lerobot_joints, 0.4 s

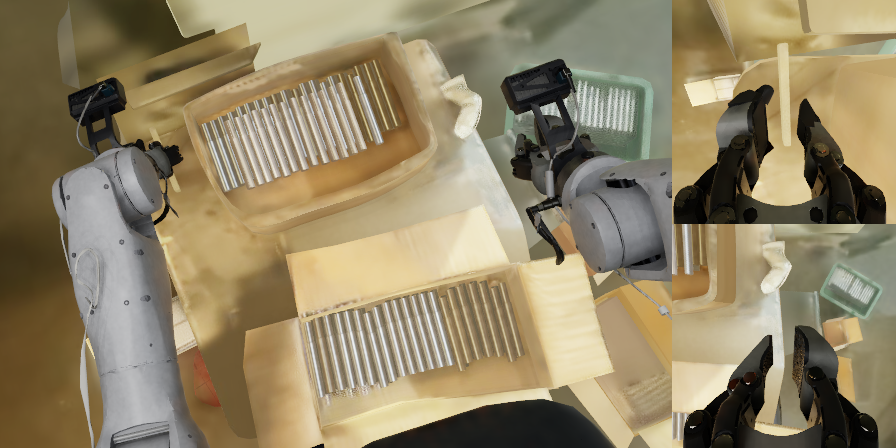R joints 50 -56 -82 -123 59 23 -18, 430 -270 182, 59 5 -81, 9 -100 0, 17. L joints 50 -94 -90 -57 82 6 -64, 568 192 38, 38 -11 -92, 10 -98 16, 20. Camera 227 28 1170, 16 -4 -99, -26 -97 0
{"right_j1.pos": 50.1, "right_j2.pos": -55.9, "right_j3.pos": -82.4, "right_j4.pos": -122.7, "right_j5.pos": 58.7, "right_j6.pos": 23.3, "right_j7.pos": -18.1, "right_grip.pos": 14, "left_j1.pos": 49.8, "left_j2.pos": -93.8, "left_j3.pos": -90.2, "left_j4.pos": -56.7, "left_j5.pos": 82.1, "left_j6.pos": 5.9, "left_j7.pos": -64.4, "left_grip.pos": 16}

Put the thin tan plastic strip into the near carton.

{"right_j1.pos": 50.5, "right_j2.pos": -56.6, "right_j3.pos": -83.0, "right_j4.pos": -123.1, "right_j5.pos": 59.4, "right_j6.pos": 22.4, "right_j7.pos": -18.8, "right_grip.pos": 13, "left_j1.pos": 49.4, "left_j2.pos": -93.8, "left_j3.pos": -90.3, "left_j4.pos": -56.2, "left_j5.pos": 82.1, "left_j6.pos": 5.9, "left_j7.pos": -64.2, "left_grip.pos": 16}
